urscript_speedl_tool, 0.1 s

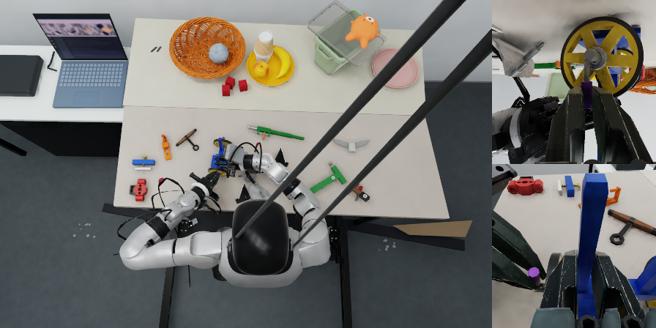R -89 970 327, -93 35 14, 14 0 99, 10. L -89 982 284, 48 51 71, -83 1 55, 7. Camera 1046, 1 95 31, 100 -1 0

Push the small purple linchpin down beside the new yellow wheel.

speedl(in_tool([-0.001, -0.003, -0.003, 0.00, 0.00, 0.00]), a=5) # right
rq_move(255) # right
speedl(in_tool([0.043, 0.029, 0.004, -0.10, 0.16, 0.03]), a=5) # left
rq_move(255) # left
